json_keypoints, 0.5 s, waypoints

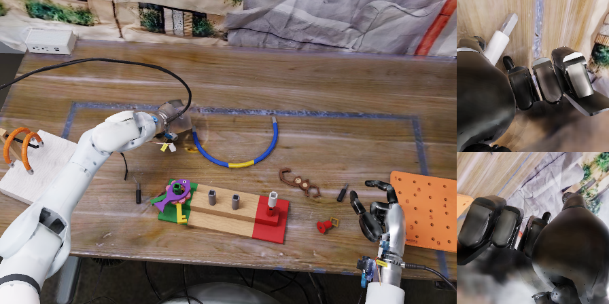R 475 -304 167, 80 60 -8, -60 80 -2, 32, tips -2 -141 244, -1 -183 244, 9 -146 145, 33 -145 138, 48 -147 128. L 700 190 10, 32 38 -87, 77 -64 0, 33, tips -38 148 232, -37 190 232, -13 155 133, 7 158 128, 24 168 121. Camera -8 -32 1105, 51 4 -86, 8 -100 0
{"right": {"points": [379.0, -375.3, 176.0, 490.3, -324.3, 167.6, 459.4, -283.0, 166.3], "thumb": [-1.7, -140.6, 243.9], "index": [-1.4, -182.8, 244.3], "middle": [9.0, -145.7, 144.6], "ring": [32.9, -145.4, 137.7], "little": [48.2, -147.3, 128.2]}, "left": {"points": [661.4, 144.4, 114.2, 719.9, 172.8, 9.8, 679.1, 207.1, 9.9], "thumb": [-37.8, 147.8, 232.1], "index": [-37.0, 189.9, 231.7], "middle": [-13.0, 155.2, 133.2], "ring": [7.2, 158.4, 128.2], "little": [23.7, 168.3, 120.8]}}

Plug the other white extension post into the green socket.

{"right": {"points": [379.2, -375.5, 176.4, 491.4, -325.7, 167.3, 458.2, -281.7, 166.2], "thumb": [-1.3, -141.4, 243.7], "index": [-1.2, -181.8, 244.0]}, "left": {"points": [660.4, 143.7, 114.0, 706.2, 183.6, 10.0, 690.7, 196.3, 10.0], "thumb": [-34.3, 155.3, 229.4], "index": [-34.3, 181.1, 229.2], "middle": [-12.9, 155.2, 133.3]}}
